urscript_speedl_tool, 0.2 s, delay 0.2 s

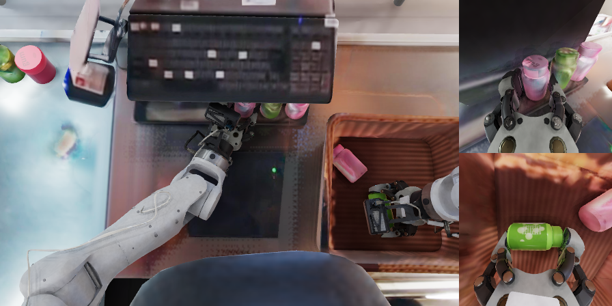R 337 930 96, -41 91 -5, -12 0 99, 97. L 37 894 346, 45 6 89, 89 0 -45, 52. Camera 958, 0 97 24, 100 0 0

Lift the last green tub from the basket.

speedl(in_tool([0.099, 0.024, -0.111, -0.19, 0.13, -0.10]), a=5) # right
rq_move(108) # right
speedl(in_tool([-0.002, 0.000, -0.011, 0.00, 0.00, 0.00]), a=5) # left
rq_move(115) # left
